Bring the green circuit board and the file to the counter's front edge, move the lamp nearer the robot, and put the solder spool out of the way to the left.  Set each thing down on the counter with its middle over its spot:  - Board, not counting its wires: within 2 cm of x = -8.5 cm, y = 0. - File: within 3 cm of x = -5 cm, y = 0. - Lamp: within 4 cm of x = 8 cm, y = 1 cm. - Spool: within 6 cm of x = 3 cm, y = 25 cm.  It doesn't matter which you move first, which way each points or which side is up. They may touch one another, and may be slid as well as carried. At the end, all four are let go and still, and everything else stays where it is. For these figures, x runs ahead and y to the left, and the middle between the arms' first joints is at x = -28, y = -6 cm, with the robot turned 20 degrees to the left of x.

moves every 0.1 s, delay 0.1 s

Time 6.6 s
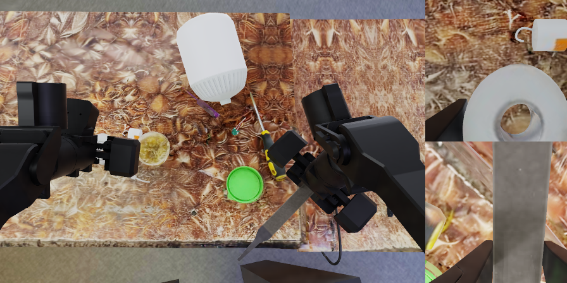C571 R540646274501600500559499419021 L443642296507591541599499485046

R441501485500534501490 L469529499
R441501486500534501490 L488533499
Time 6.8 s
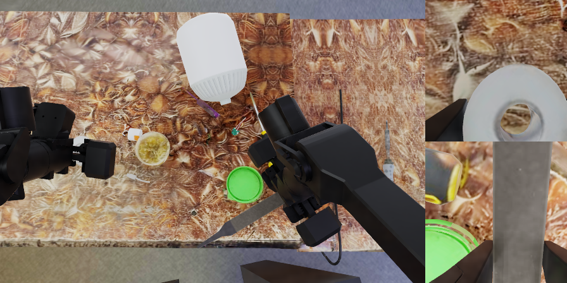C571 R529647271501600499538499408021 L435648296507591541599499485046

R440501486501533501490 L499527499
R440502486500533502490 L499519499
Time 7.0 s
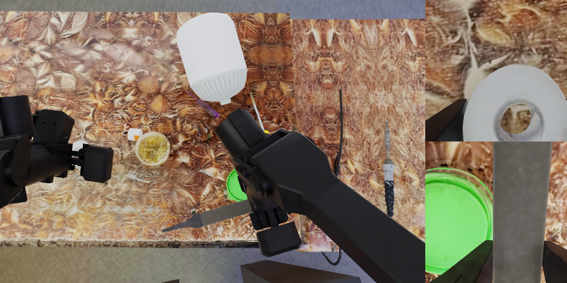C571 R517647268501600499516499401021 L435654296508591541599498485046

R451508489500528502490 L500509500500500501529
R461513492500523501490 L500504499500500501529
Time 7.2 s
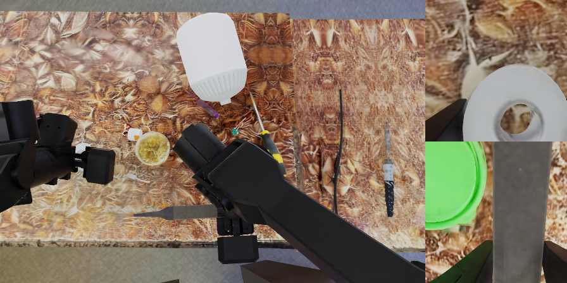C571 R506649266501600499494499400021 L435656296508591541599498485055

R478518496501512500490 L501501499500500500519
R490520499501504500490
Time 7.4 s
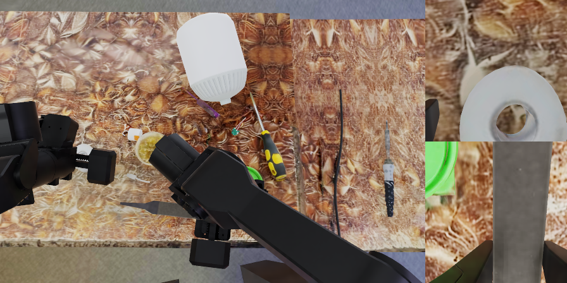C571 R500653264501600499483499401021 L436656296507591541599499485075

R498518500 L500492497
R499514500 L499482495
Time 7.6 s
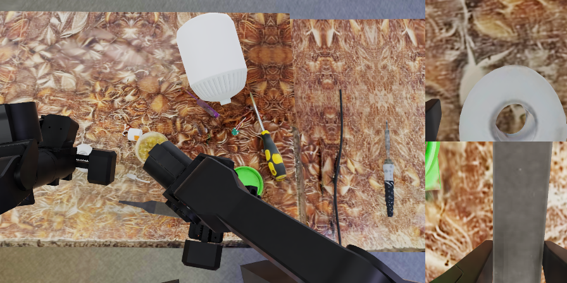C571 R500657264501600499484499401021 L436655296507591541599499485074

R500506501 L499467493
L499458491
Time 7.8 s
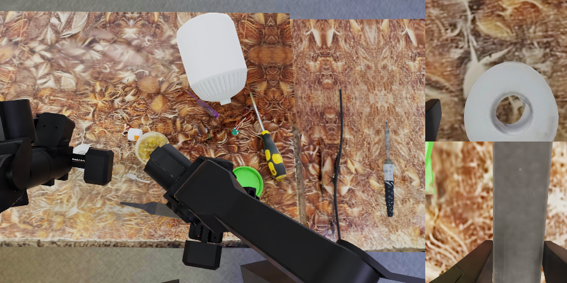C571 R500659264501600499484499401021 L435649294507591541599499485074

L500464492
L500476494
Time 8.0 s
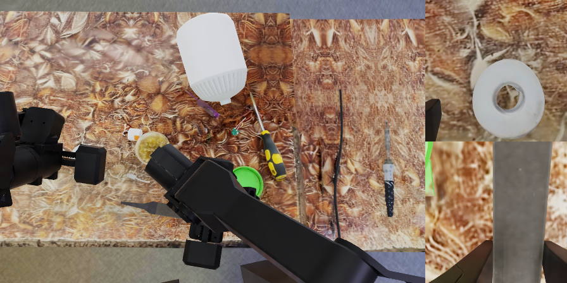C571 R500659265501600499484499401021 L435640293507591541599499485074

L500490496
L500497499
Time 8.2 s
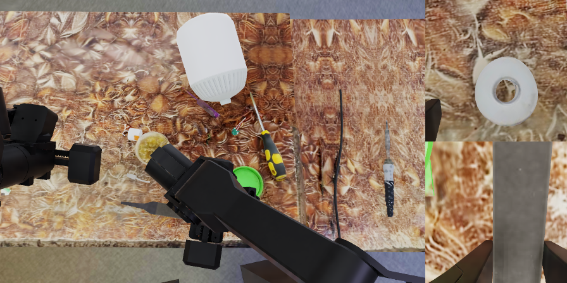C571 R500659265501600499484499401021 L435638292507591541599499485074

hold
hold
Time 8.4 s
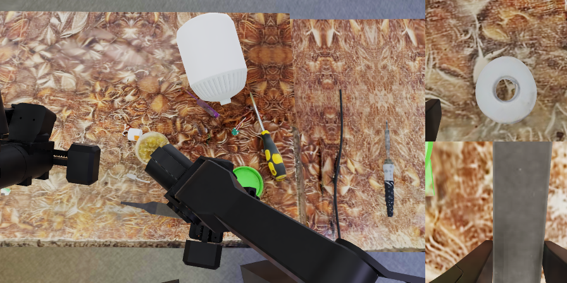C571 R500658265501600499484499401021 L435638292507591541599499485074

R499499500500500501514
R500500499500500500513
R500500500500500500512
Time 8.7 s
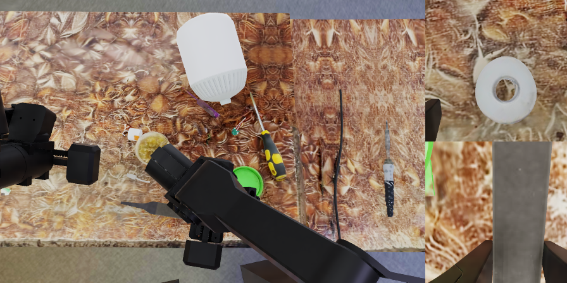C571 R500658265501600499484499401036 L435638292507591541599499485074

hold
hold
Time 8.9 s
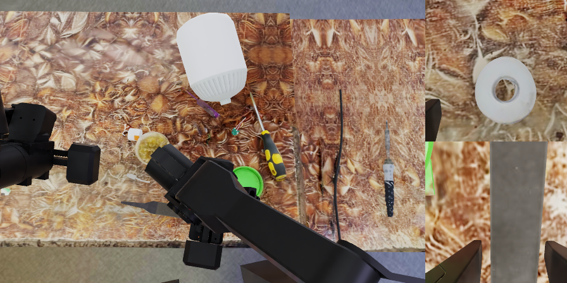C571 R500658265501600499484499401032 L435638292507591541599499485074

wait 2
R500488500
R500476500
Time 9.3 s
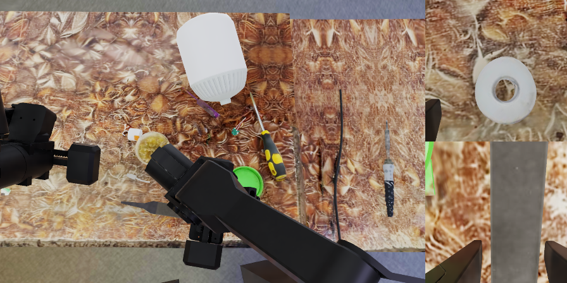C571 R500657265500600500484500401032 L435638292507591541599499485074

R503469510502491498500
R507470519504481494500
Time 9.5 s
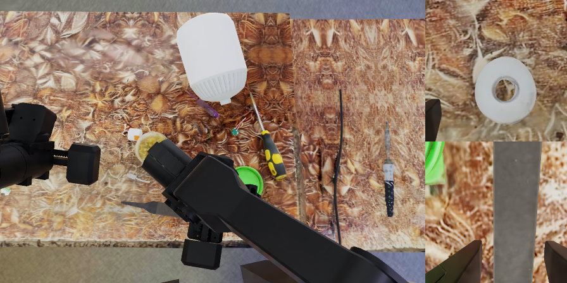C571 R500651266502600500487500401032 L435638292507591541599499485074

R510480530507468491500
R512491536509460488500
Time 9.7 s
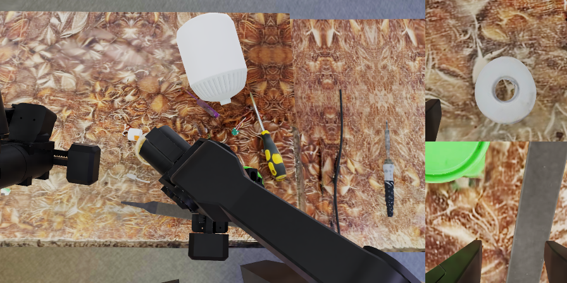C571 R502646271506600505508504400032 L435638292507591541599499485074

R513498539510457487500
R512499541510457487500
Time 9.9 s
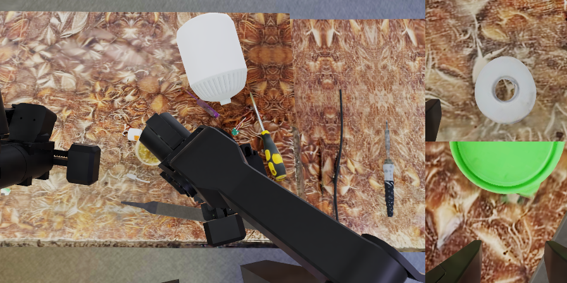C571 R505646279512598514539508408032 L435638292507591541599499485074

R512499541510457488500
R512499540509456487500
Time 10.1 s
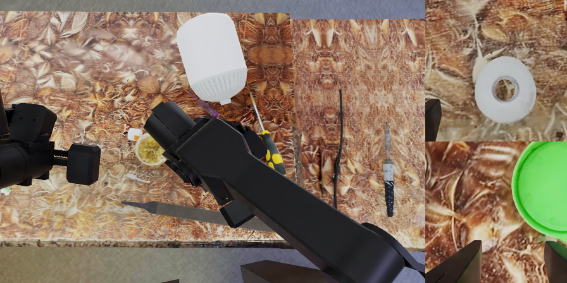C571 R508646288514596524565510425032 L435638292507591541599499485074

R512499539509458487500
R511499538509459488500
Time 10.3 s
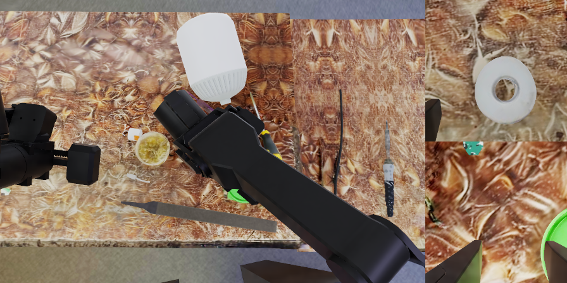C571 R510646296513593534586507449032 L435638292507591541599499485074

R508499530507468491500
R506499523506476493500
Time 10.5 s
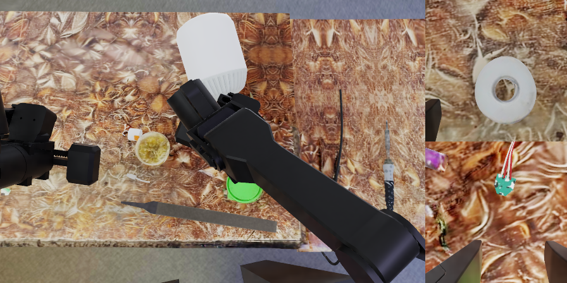C571 R513646303509591541596503473032 L435638292507591541599499485074

R504499512503487496500
R503500506501494498500
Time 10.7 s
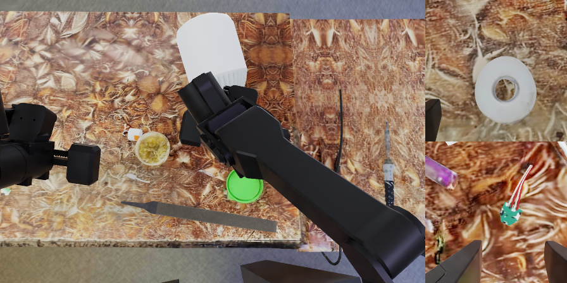C571 R513646306507589545599501484032 L435638292507591541599499485074

hold
hold
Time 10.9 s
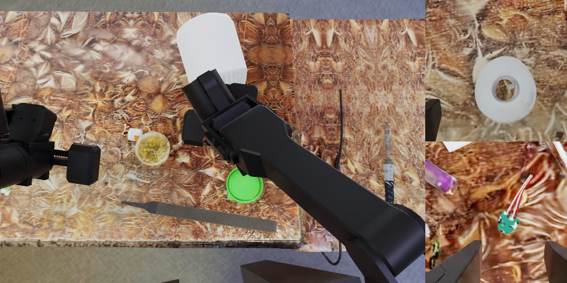C571 R514645306507589544599500484032 L435638292507591541599499485074

hold
hold
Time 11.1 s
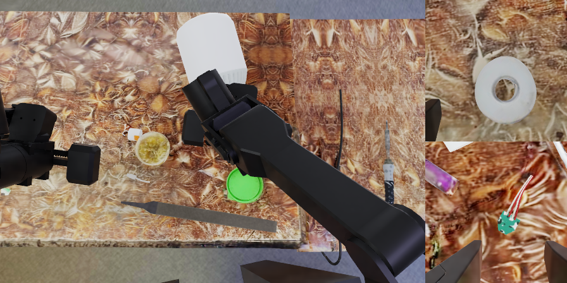C571 R514645306507589544599500484032 L435638292507591541599499485074

R500511506501499501500
R500522512
R502526513501498500500
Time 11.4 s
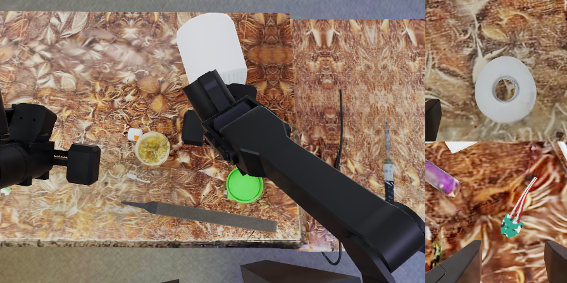C571 R514650308506589545599501485032 L435638292507591541599499485074

R502523512
R501518509
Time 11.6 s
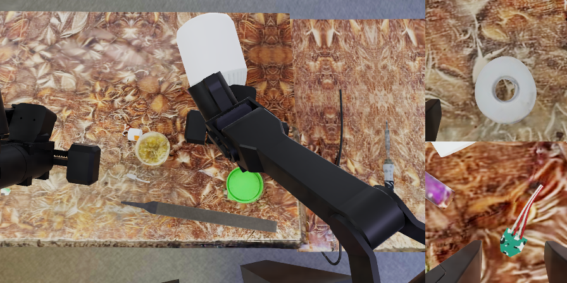C571 R514653310505589546599501486032 L435638292507591541599499485074

R501514507
R501507503500500500474
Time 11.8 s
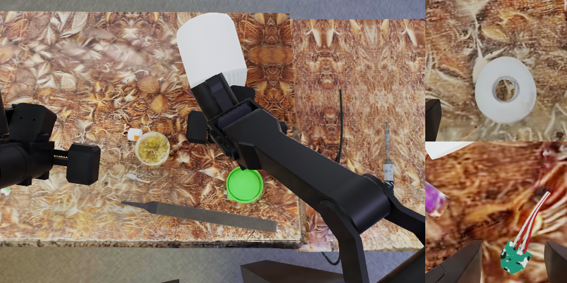C571 R514657312505589546599501486032 L435638292507591541599499485074

R500502501500500500474
R501500500500500500488
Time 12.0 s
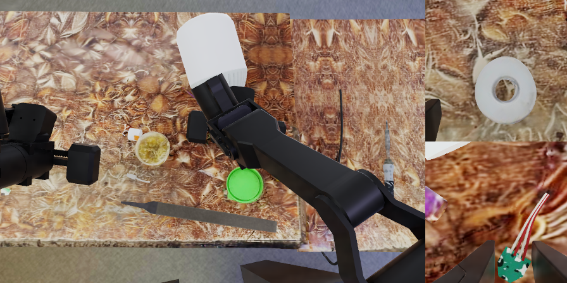C571 R514658312505589546599502487014 L435638292507591541599499485074

R501500500500500499493
R501500499500500499493
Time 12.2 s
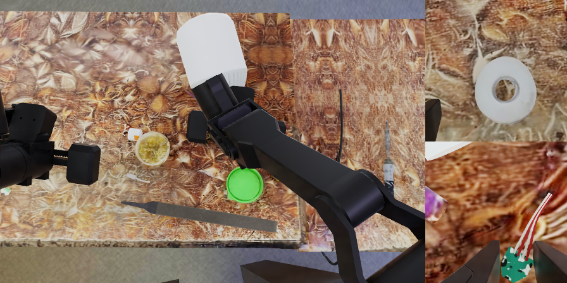C571 R514658312505589546599501486014 L435638292507591541599499485074

R500500500500500500493
hold
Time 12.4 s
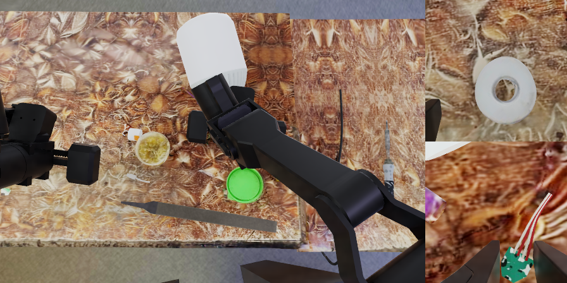C571 R514658312505589546599501487014 L435638292507591541599499485074

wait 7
R499489494
R499479489
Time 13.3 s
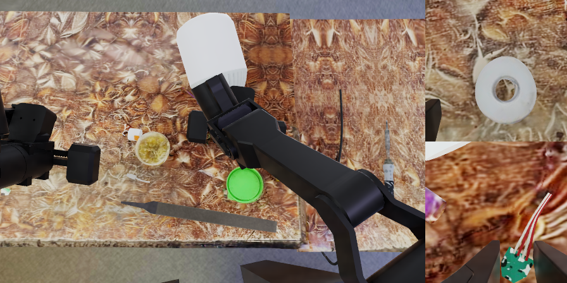C571 R514657311505589546599501487014 L435638292507591541599499485074

R495476480500490500490
R491480473500479499490
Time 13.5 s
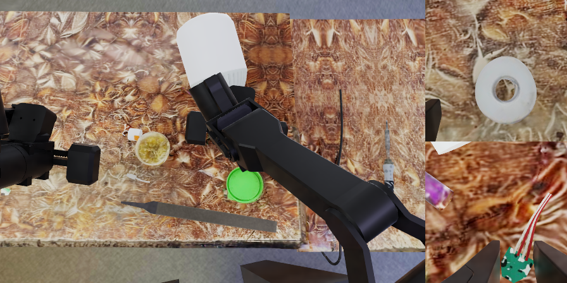C571 R514651308504589546599501489014 L435638292507591541599499485074

R488490468500470498490
R486497467500466499490
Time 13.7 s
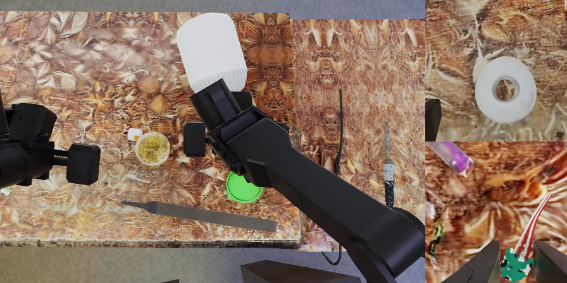C571 R511649302494589545599501511014 L435638292507591541599499485074

R486500468501465500490
R486500468501465500490
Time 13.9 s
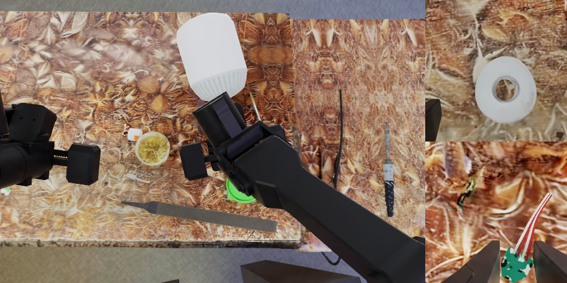C571 R508649295483589543594501535014 L435638292507591541599499485074

R485501467501465499490
R485501466500464499490
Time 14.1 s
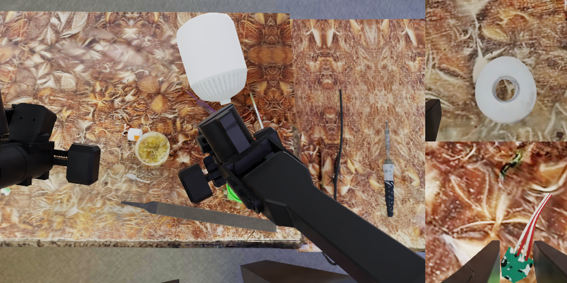C571 R505649289473589538582500557014 L435638292507591541599499485074

R485501466500465499490
R486500467500465500490
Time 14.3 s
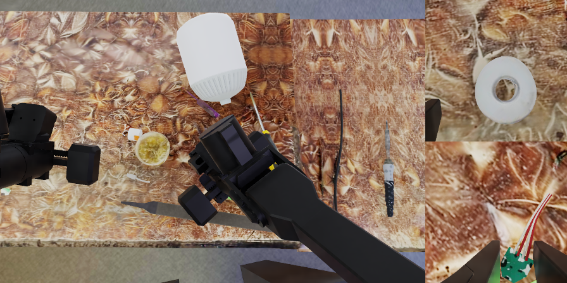C571 R502649282465589530566501575014 L435638292507591541599499485074

R487502466500465499490
R486501467500465499490
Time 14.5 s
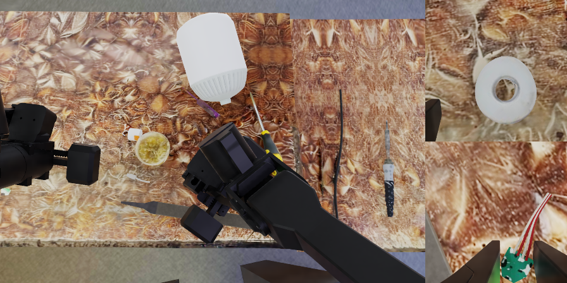C571 R499649276458589520546501589014 L435638292507591541599499485074

R486500466501464499490
R486500466501464500490
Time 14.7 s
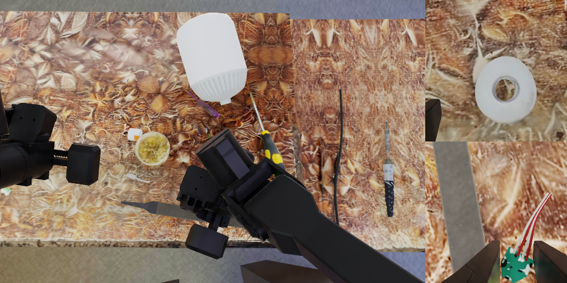C571 R496649269455589510522500598014 L435638292507591541599499485074

R488503470500466500490
R490505474500467499490
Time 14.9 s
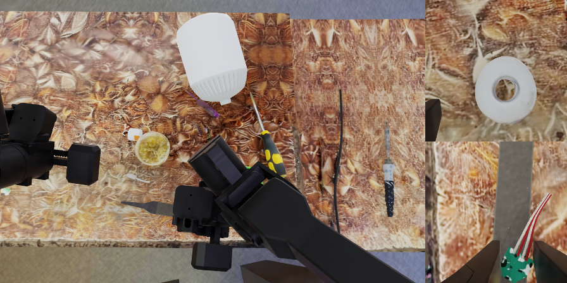C571 R493649263454589499498500600014 L435638292507591541599499485074

R494513483500480499490
R496520489500493500490
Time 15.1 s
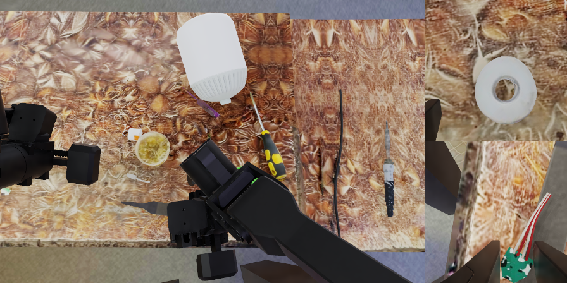C571 R492650259455589492483500598014 L435638292507591541599499485074

R498519495
R499515499
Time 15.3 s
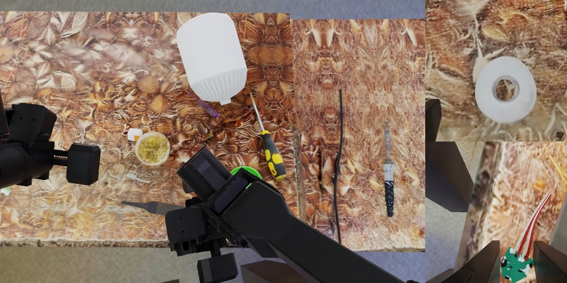C571 R491655257455589490480501598014 L435638292507591541599499485074

R500507501
R501503500
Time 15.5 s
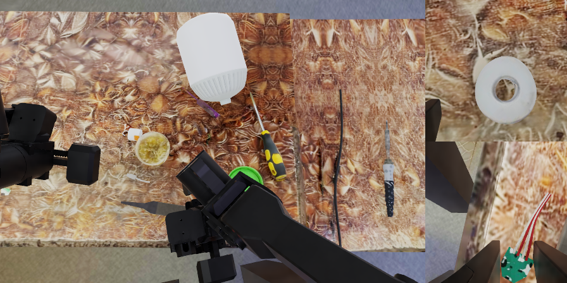C571 R491657257455589490480501598014 L435638292507591541599499485074

hold
hold
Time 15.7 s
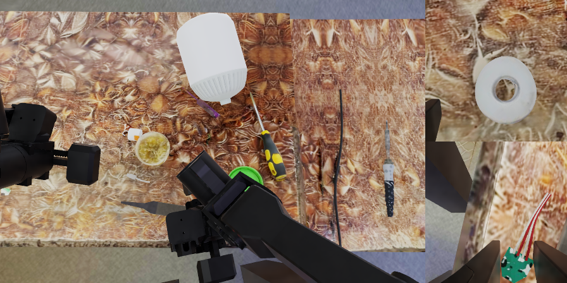C571 R491657257455589490480501598014 L435638292507591541599499485074

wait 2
R500500500500500500514
R500500500500500500509
R499499501501500500507
